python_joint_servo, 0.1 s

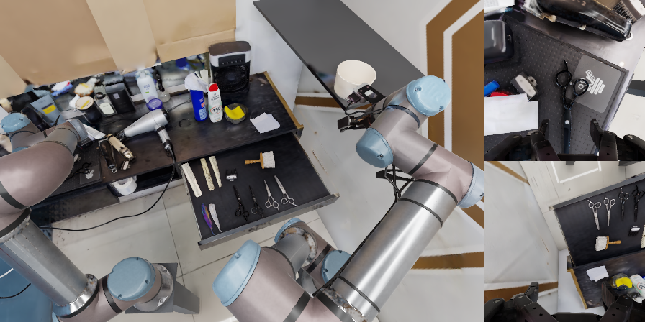R joints 44 -125 111 -95 -70 -41, 379 -372 409, 47 1 -88, 0 100 2, 88. L joints 120 -62 97 -123 -90 -101, 460 729 51, -3 -1 -100, -74 -67 3, 60. Camera -134 -2 1035, 54 -2 -84, -3 -100 1
right.servo_j([0.770, -2.189, 1.938, -1.660, -1.221, -0.721])
right.gripper.move(0.088)
left.servo_j([2.100, -1.087, 1.693, -2.143, -1.576, -1.768])
left.gripper.move(0.060)

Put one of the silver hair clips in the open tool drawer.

left.servo_j([2.119, -1.071, 1.668, -2.133, -1.581, -1.802])
